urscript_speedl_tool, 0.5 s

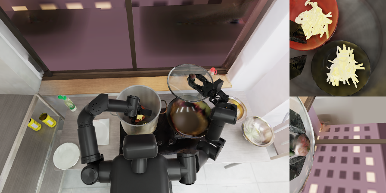R 296 902 678, -57 12 82, 82 0 57, 46. L -97 1276 524, -3 100 1, -20 0 -98, 27. Camera 1524, -1 86 51, 100 1 0

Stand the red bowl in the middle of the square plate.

speedl(in_tool([0.000, 0.000, 0.000, 0.00, 0.00, 0.00]), a=5) # right
rq_move(252) # right
speedl(in_tool([0.000, 0.000, 0.017, 0.00, 0.00, 0.00]), a=5) # left
rq_move(180) # left
